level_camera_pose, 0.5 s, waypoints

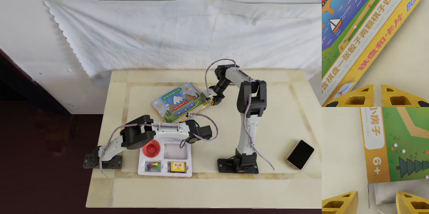R 288 897 525, -33 91 -25, -45 8 89, 35. L 118 898 368, -7 76 64, 92 30 -26, 4. Camera 935, -1 88 48, 100 1 0
R572724381467591475455508589035 L529725342493576564592530474004

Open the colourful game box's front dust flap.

R572726380469591473455511589034 L533722346490573568596525488003
